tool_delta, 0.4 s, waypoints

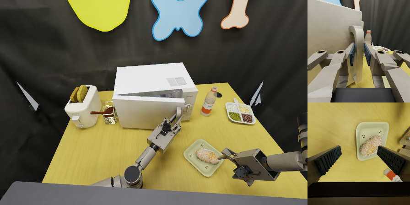R 293 582 198, -21 94 27, -56 -34 76, 76. L 106 498 393, 60 2 80, 80 0 -60, 20. Base. Head 3 45. Camera 673, -1 71 71, 100 2 0

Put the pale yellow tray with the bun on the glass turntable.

R500500500500500500500 L500508479491500500497 B500500500 E500500
